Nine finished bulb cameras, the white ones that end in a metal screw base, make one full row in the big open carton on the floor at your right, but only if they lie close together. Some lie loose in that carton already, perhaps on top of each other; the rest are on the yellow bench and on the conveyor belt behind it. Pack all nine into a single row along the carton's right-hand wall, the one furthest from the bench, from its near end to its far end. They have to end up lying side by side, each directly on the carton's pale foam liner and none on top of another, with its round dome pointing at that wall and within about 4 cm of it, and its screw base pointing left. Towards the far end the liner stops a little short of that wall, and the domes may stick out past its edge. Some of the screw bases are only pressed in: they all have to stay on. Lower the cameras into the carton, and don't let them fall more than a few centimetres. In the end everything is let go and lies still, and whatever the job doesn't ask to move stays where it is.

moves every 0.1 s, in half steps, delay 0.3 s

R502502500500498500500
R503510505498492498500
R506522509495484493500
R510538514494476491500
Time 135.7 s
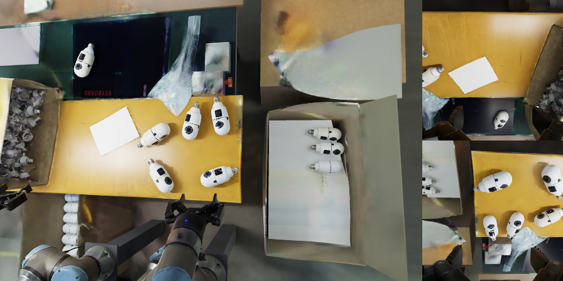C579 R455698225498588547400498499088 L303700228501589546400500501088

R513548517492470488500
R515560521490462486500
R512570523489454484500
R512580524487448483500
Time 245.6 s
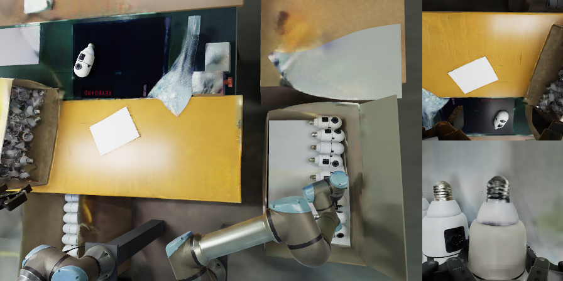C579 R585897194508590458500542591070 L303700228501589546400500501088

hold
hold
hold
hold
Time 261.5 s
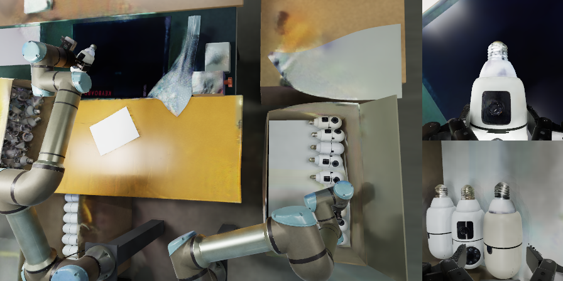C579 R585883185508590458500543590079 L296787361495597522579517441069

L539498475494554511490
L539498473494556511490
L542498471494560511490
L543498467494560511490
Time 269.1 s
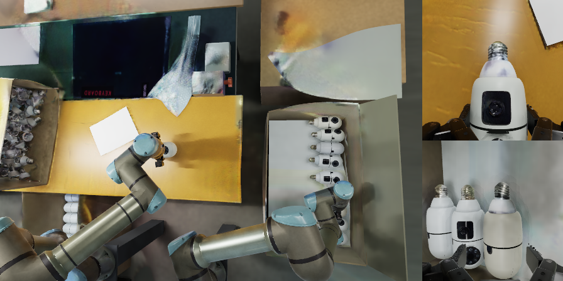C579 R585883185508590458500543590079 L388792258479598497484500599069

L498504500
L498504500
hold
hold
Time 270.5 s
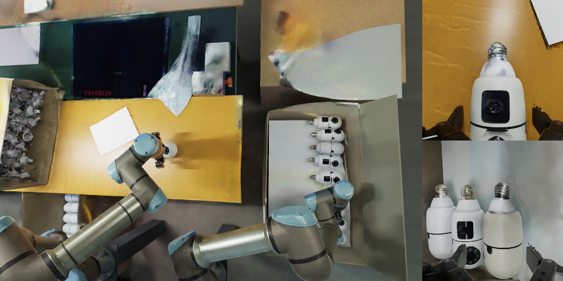C579 R585883185508590458500543590079 L388793258479598497484500599088

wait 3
L502490500
L504480501
L506472501
L508468501
L508470499
L510468502
L510470502
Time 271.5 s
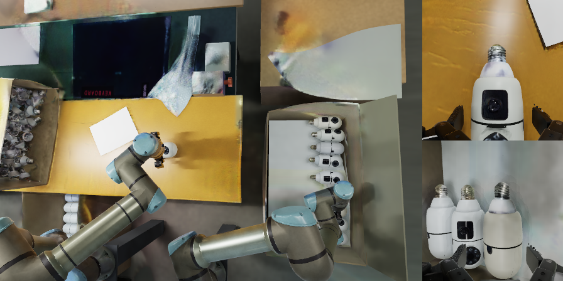C579 R585883185508590458500543590079 L388790258479598497484500599088

L510468502
L508468499
L508468499
L506478499
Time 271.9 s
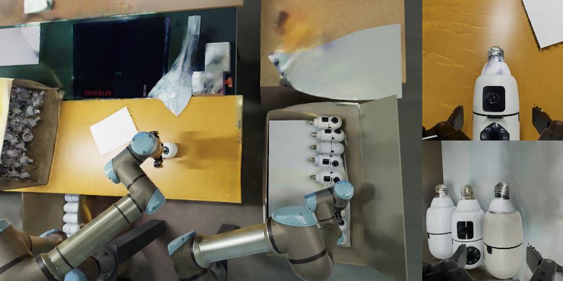C579 R585883185508590458500543590079 L389785258479598497484500599088

L506490501
L504496501
L504496501
hold
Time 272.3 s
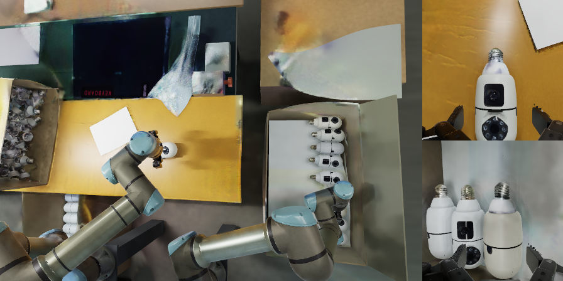C579 R585883185508590458500543590079 L390781258479598497484500599088

hold
L483484503500498498500
L429444510499492494500
L353392514500482490500
L284350504501474484500
L242332478503470482500
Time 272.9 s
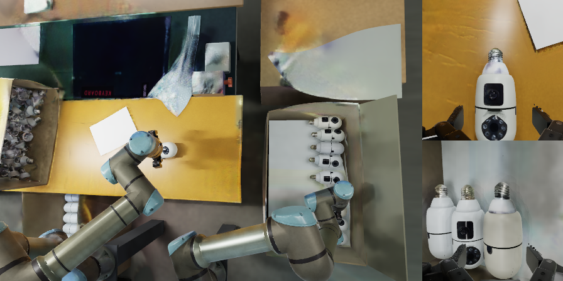C579 R585883185508590458500543590079 L389779259479598497483500599088

L326390475504480489500
L326394450504480489500
L318396425506478487500
L273374392509472483500
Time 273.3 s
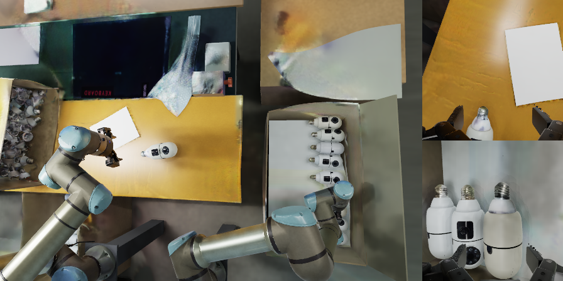C579 R585883185508590458500543590079 L352754258489599495468501595088

L330410396508478489500
L395446426505486493500
L455478466503494496500
L489496492
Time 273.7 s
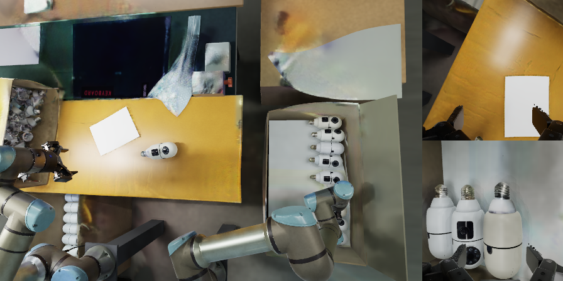C579 R585883185508590458500543590079 L318735244498600499455500589088

hold
hold
hold
R495488515
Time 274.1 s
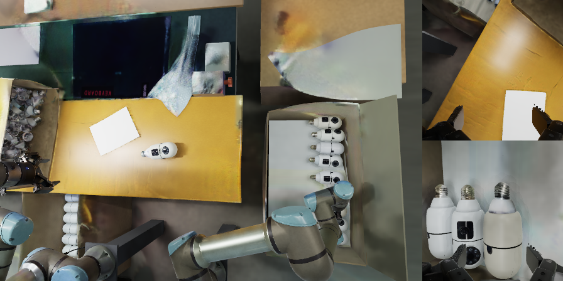C579 R585883185508590458500543590079 L309730237500600500451500587088

R483456560502498498500
R459408625505496497500
R426360684507494495500
R380322724507494495500
R410376650505496497500
R374360656507494497500
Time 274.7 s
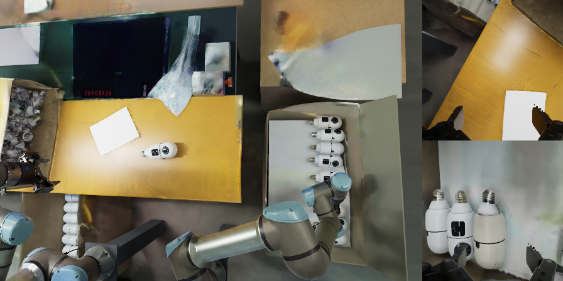C579 R580873199509591459499541591079 L309730237500600500451500587088

R320332665507494497500
R335348649507494497500
R314346621505494497500
R268332603504494499500
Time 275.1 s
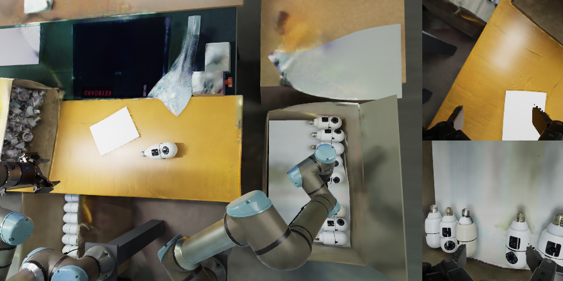C579 R559846231513592463497538593079 L309730237500600500451500587088

R291350590504494499500
R293362552504496499500
R276362525504496501500
R301376519
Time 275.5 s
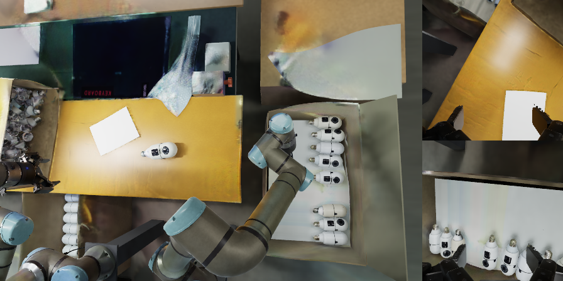C579 R521814255516593467493535594079 L309730237500600500451500587088

R330398494502496500500
R339408477
R315394467500496498500
R389436472
